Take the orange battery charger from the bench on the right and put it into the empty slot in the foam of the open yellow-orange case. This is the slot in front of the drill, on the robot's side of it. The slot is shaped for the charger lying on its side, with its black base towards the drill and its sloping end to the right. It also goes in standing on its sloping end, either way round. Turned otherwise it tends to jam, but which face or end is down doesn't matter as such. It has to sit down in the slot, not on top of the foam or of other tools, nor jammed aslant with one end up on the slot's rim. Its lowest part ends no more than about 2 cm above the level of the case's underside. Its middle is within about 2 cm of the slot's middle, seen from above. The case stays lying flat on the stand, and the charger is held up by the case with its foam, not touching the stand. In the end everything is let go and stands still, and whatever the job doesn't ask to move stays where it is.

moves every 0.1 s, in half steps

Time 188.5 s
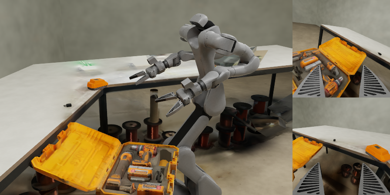C520 R471653761413538468465498594119e628611799 L516655641413540470457470585119e663609710

R486498503499494502500
R470498506499488502500
R438498513497474501500
R411494516497464501500
R390488521500462494500
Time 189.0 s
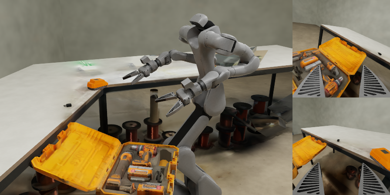C520 R459654765422539451447500585119e608628808 L516655641413540470457470585119e663609710

R383486516503462486500
R380484519509464482500
R382484524513466477500
R384484530515470471500
R385482534518476468500
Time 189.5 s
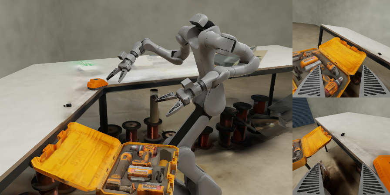C520 R436655770447556436427509568119e555635832 L516655641413540470457470585119e663609710

R390482538523482466500
R388476548527486467500e307332531
R387468563532494471500e323332498
R378452581539502476500e330362452
R388444589546506479500e341382424
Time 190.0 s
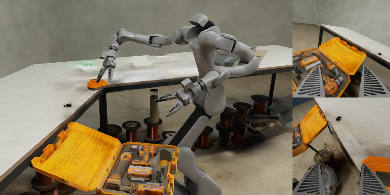C520 R417661778478581446423519561119e513606835 L516655641413540470457470585119e663609710

R396444602557510474500e339372404
R405440616570514473500e348344399
R414432628581516472500e356318389
R422422640587516477500e370310384
R500500500500500500500
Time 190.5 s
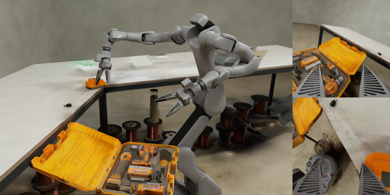C520 R415666781489590457425521562118e501600828 L516655641413540470457470585119e663609710

R500500500500500500500
R511524523506500496500
R517530506505500493500
R496494499
R498496499
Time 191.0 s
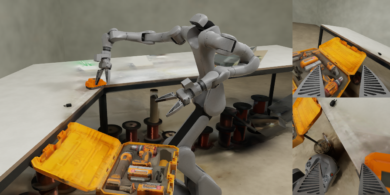C520 R415666781489590457425521563118e501599828 L516655641413540470457470585119e663609710

hold
hold
R499484502
R499468502503500499500
R493446514511502498500
R483432523516504497500
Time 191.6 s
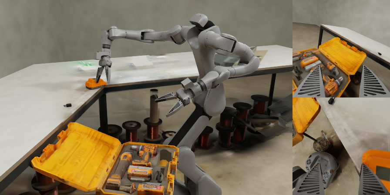C520 R416662784492593463426519565118e498595827 L516655641413540470457470585119e663609710

R468428529517506500500e463430484
R459430536521508501500
R448434542523510502500
R444440541523508502500
R448452536523508502500
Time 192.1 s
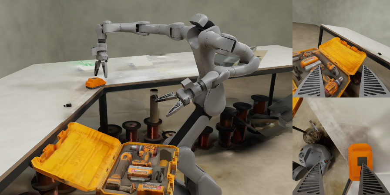C520 R410655797495599485432508573118e490580821 L516655641413540470457470585119e663609710

R454460526518506503500
R468476518514502503500
R475486516513502500500
R483498517511502498500
R481496510509500499500
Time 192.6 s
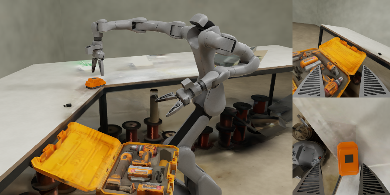C520 R404652803495600497435499576118e485574813 L516655641413540470457470585119e663609710

R485496507506500500500
R489498507506500500500
R493498506e495482485
R493500506504500500500e493480485
R484490509506500502500
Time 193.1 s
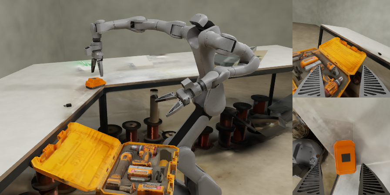C520 R403653805497600502436497577118e483572809 L516655641413540470457470585119e663609710

R485494505506500500500
R492498504
R497500501
R501504503e501490503
R500504504e501490503
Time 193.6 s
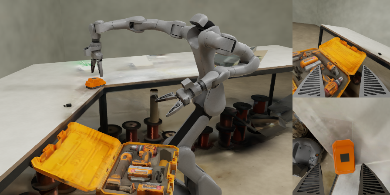C520 R402654806498600504437495577118e482571805 L516655641413540470457470585119e663609710

R491490501
R493492497
hold
hold
hold
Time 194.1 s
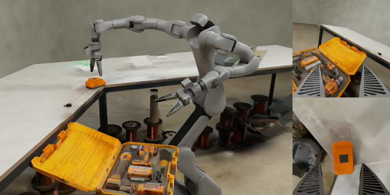C520 R401653806497600504436495577118e482570805 L516655641413540470457470585119e663609710

hold
hold
hold
hold
R499516508500496500500
R499532515500490500500
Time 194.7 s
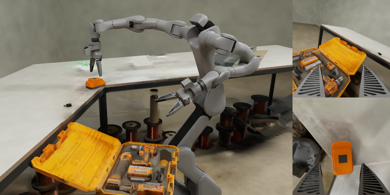C520 R401653807496600505435494576118e482570805 L516655641413540470457470585119e663609710

R500560517500488500500
R499578515499490497500
R504580512499494497500
R504572508e501528496
R505556504e500520496
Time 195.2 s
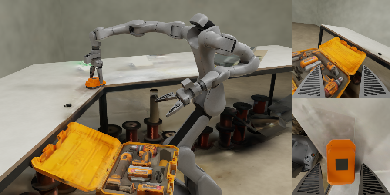C520 R400669810496600503430495572118e483578807 L516655641413540470457470585119e663609710

R500538506
R503528499
R503522497
R503514497
R503510499
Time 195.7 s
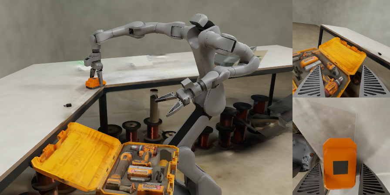C520 R400674811496600504430494571118e483580806 L516655641413540470457470585119e663609710

R503508499500500500462
R503508497500500500462
R503506499501500498480
R504504501501500498484
R506504500501500498484
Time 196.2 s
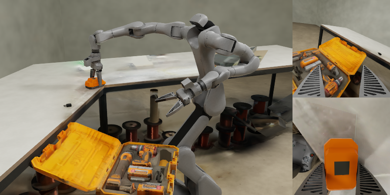C520 R399674810496600504430494571097e482581805 L516655641413540470457470585119e663609710

R506504502501500498484
R506504502
R506504502
R506504502
R503502503
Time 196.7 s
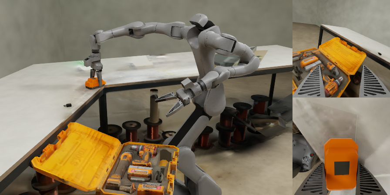C520 R399674810496600504430494571097e482580805 L516655641413540470457470585119e663609710

R503502503
R503502503
R501502503
hold
hold
hold
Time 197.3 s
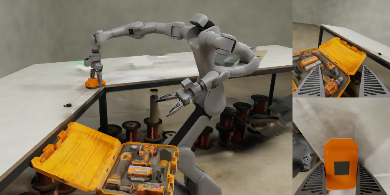C520 R400674810496600504430495571097e482581805 L516655641413540470457470585119e663609710

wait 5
R503492499 L499500504499502502500
R505482498500498500490 L497502507499504502500
R515460482496492500490 L492504516500510504500e524494453
R520440469491488501490 L489504524500516506500e531494435
R535436445485480499490 L485508535498522510500
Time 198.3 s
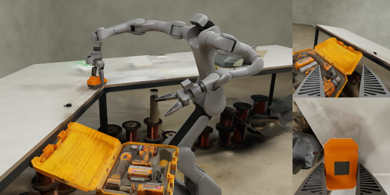C520 R403669807497600502426497567097e485576811 L515655644410537475463469587119e667608703

R549440425482474497490 L480508544499526515500
R561452410477466498490 L477508545500530517500e509514437
R565464407477464500490 L474506548500532517500e502524430
R569476402477462498490 L473508550498534516500
R572482399475462497490 L473506550498532516500
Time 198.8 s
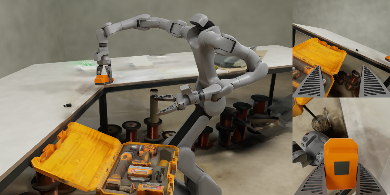C520 R421661784504599483409510540097e493570825 L509658657403523503494466594119e667613688

R573488397474462497490 L474506548497532518500
R572492399475462497490 L472504547497532518500
R573494397475462497490 L472504545497532518500
R576498394475462497490 L472502547499532519500
R577504396476462495490e502504501 L472504547499532519500
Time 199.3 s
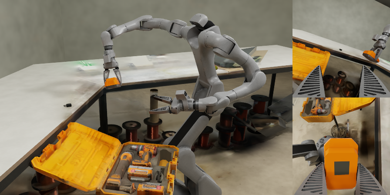C520 R440662759516593467402518506097e497572830 L503660670405509530526468591119e660624675

R574506398476460495490e496504494 L472504545499532519500
R572508399475460497490 L471504545497532518500
R573508395475460497490 L471502545497532518500
R577514396476462495490 L471502543497532518500
R577514396476462495490 L471502543497532518500
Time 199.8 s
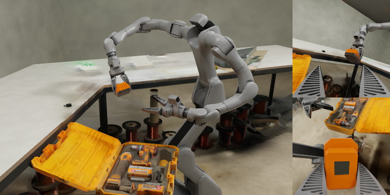C520 R459665735532585457407519469097e494575826 L498662683417496556555474579119e644635661

R579516397476460495490 L473502539497530518500
R577518396476460495490 L475502533498526516500e419522436
R569516406478466496490 L478500526500522513500e432510436
R563514417481470495490 L483502517498518512500
R543508441486480497490 L488500510497512507500
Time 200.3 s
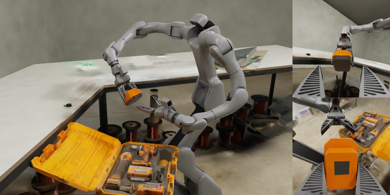C520 R475670714547576455421515441097e488581816 L493663691431488571572482567119e628640650

R530504460492486499490 L490498505498506506500e473492464
R512498479496494499490 L497498503e488490470
R501494485 L498502495
R497492490 L498498495
R499490491 L497498497
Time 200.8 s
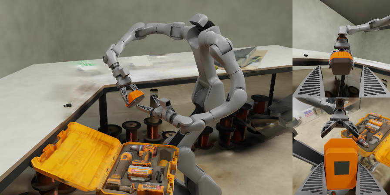C520 R478671711550575456423515438097e486583813 L493663693433487573574483565119e625639646

R499490491 L497498497
R499490491 L497498497
R500494496
R499496497
hold
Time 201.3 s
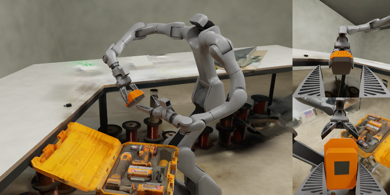C520 R478670711550575456423514437097e486583813 L492663692433487573574483565119e625639646

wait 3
L488494510
L476490523499498497500
L462486544
L456486554498498499500e480506497
L460488545e479504494
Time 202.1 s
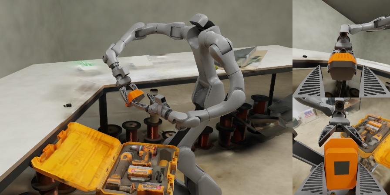C520 R478670710550575456423514437097e486583813 L484661700431488571572482567119e623641647

L470492534
L479494522
L487496517
L494500511
L497502509
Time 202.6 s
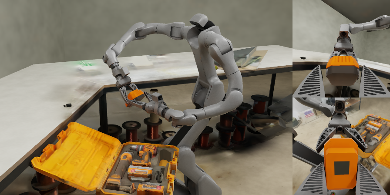C520 R478670710550575456423514437097e486583813 L480659704431487571572484567119e620642647

L497502507499502497462
L497502507499502497462
L499502504498500499480
R504500500 L500502504500500500481
R504500500 L500502504500500500481
R504500501 L500502504500500500481
R504500500
R504500500
R504500500
R504500500
R504500500
R504500500
R504500500
R504500500
R504500500
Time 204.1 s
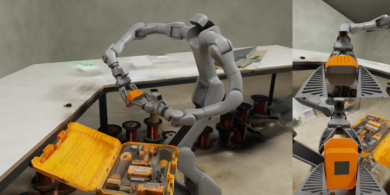C520 R477670711549575455423514438097e486583813 L480659704431488571572483567100e619642647

R504500501498500499524
R504498501498500499524
R504498501500498500519
R499500504
R488488510 L511502489
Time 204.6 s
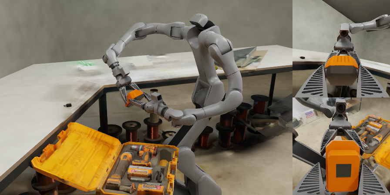C520 R478670711551574456424514437118e486583813 L480660704431488571572483567100e620641646

R476474519e500476506 L521504478
R460458534e501470513 L543506448496496494490
R450446548 L560506424493494491490
R451452550 L574510406488490485490
R457462548 L579514397486486480490
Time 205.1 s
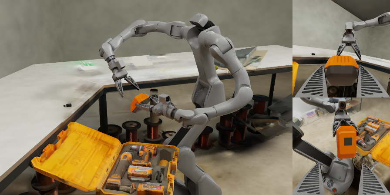C520 R471660720551574456424515437118e487578815 L491661685425498567566484573100e633632642

R468476535 L578516394484484475490
R476486523 L574518398483482470490
R487494512e500480504 L569518400481480470490
R490496505e499476502 L566520403480480467490
R487494500 L563524406480480467490
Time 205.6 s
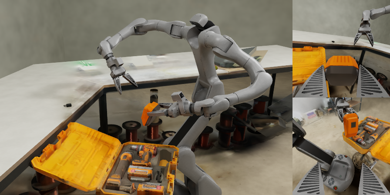C520 R468657724551574456424514437118e487575817 L506663655417527549546486587100e654610639

R490496498 L561526405480478467490
R495502502 L556530406480476467490
R495502502 L554534407480476469490
R496500500e498478499 L549544409481478470490
R497500501e499476497 L546552410481478470490
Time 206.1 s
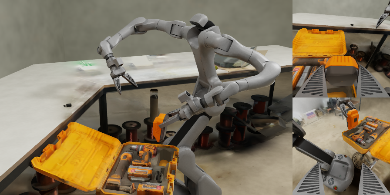C520 R468658725551574456424515437118e487574816 L518670631419553525525493596100e662596640

R493494495 L534560432483484477490
L523564455487488482490
R501504503 L513550477495494492490
R501504503 L505534487
R501504503e499480497 L498512495
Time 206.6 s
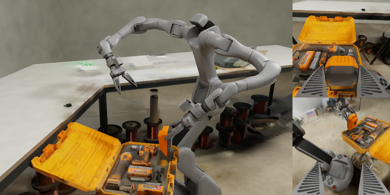C520 R467658724550574456424514437118e487572816 L523684620425565513515498599100e661596639

Re499480497 L497500497
R494494498 L497496497
R499496497 L497498497
L496498499
L498498499
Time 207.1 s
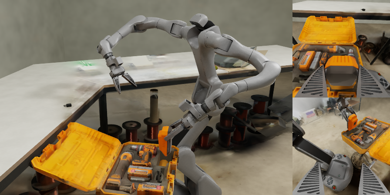C520 R467657724550574455424514437118e486570815 L523684620425565513515499599100e661596639

hold
hold
hold
hold
L498514499498498499490
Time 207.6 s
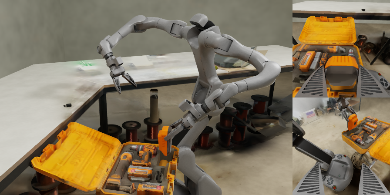C520 R467657724550574455424514437118e486570815 L523684620425565513516499599100e661596639

L496530499497498501490
L497544497
L498550493
L498554493
L496554492
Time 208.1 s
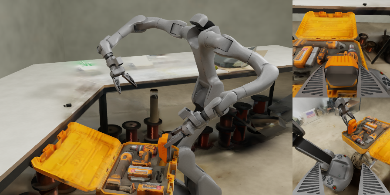C520 R467657724550574455424514437118e486570815 L523697621425565512515499599100e659601638

L496548492
L496544492
L498534495
L498526495
L498518495
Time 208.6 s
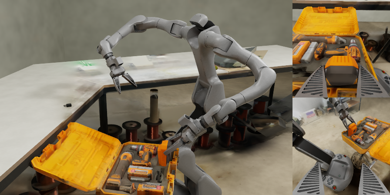C520 R467657724550574455424514437118e486570815 L523706620425565512515500599100e656606638

L498514495
L498508495
L500506496
L500504496
hold
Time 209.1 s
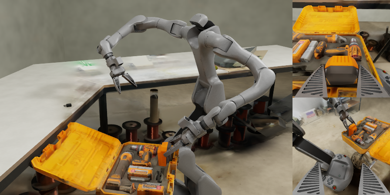C520 R467657724550574455424514437118e486570815 L523708620425565512515500599100e655607638

hold
hold
hold
L501500498498498499521
L503500499498500499521
L503498503500500500518
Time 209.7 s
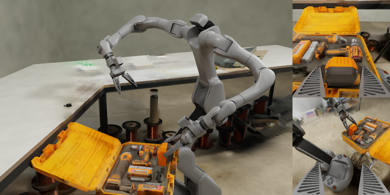C520 R467657724550574455424514437118e486570815 L522708619424564511515501599117e655607638

L506502502
L513494500
L520484499
L540470500
L555460501
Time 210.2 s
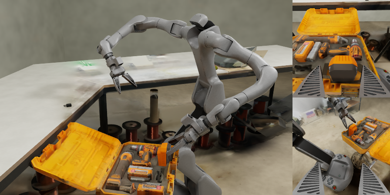C520 R467657724550574455424514437118e486570815 L527703617424564510514502599118e659603640

L563458504
L564458505
L549470505
L534482506
L517490506
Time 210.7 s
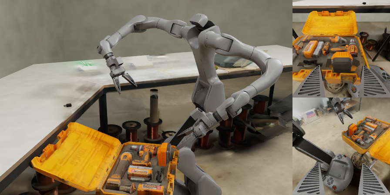C520 R467657724550574455424514437118e486570815 L538695616424565510514502599118e666594645

L506496507
L500498506
L498498506
L500498504
L500498504
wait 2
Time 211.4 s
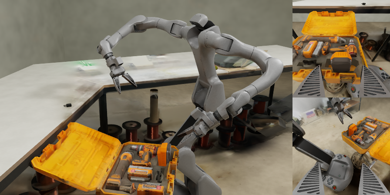C520 R467657724550574455424514437118e486570815 L538694617424565510514501599118e667594646

hold
hold
hold
hold
hold
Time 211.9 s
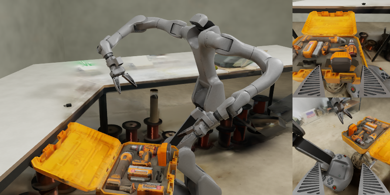C520 R467657724550574455424514437118e486570815 L538694617424565510514501599118e667594646

hold
hold
hold
hold
hold
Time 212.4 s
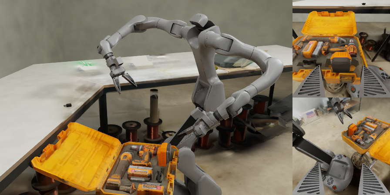C520 R467657724550574455424514437118e486570815 L538694617424565510514501599118e667594646

done
